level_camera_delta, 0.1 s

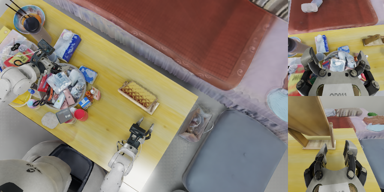R 32 1347 130, 52 18 83, 85 0 -53, 53. L -375 1201 411, 52 60 61, 76 -1 -64, 126. Camera 1466, 1 98 19, 100 -1 0

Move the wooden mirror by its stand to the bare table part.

R495509512500501500498
